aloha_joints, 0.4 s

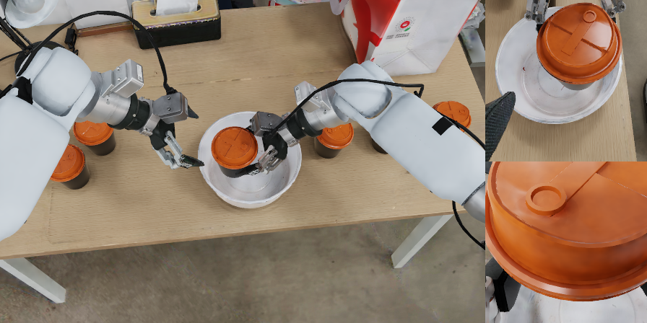R joints 29 59 -66 61 57 -14 -62, 607 9 154, 0 77 -64, 100 0 0, 67. L joints -58 -60 100 -60 -77 10 70, 608 75 240, 1 -65 -76, -100 -1 -1, 97. Camera 175 54 1004, 44 -6 -89, -13 -99 0
[-1.004, -1.048, 1.751, -1.056, -1.342, 0.167, 1.218, 0.99, 0.511, 1.023, -1.147, 1.056, 0.998, -0.245, -1.079, 0.69]

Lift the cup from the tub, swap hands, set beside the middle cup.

[-0.973, -1.075, 1.753, -1.059, -1.355, 0.159, 1.185, 1.00, 0.512, 1.023, -1.147, 1.056, 0.998, -0.245, -1.079, 0.58]
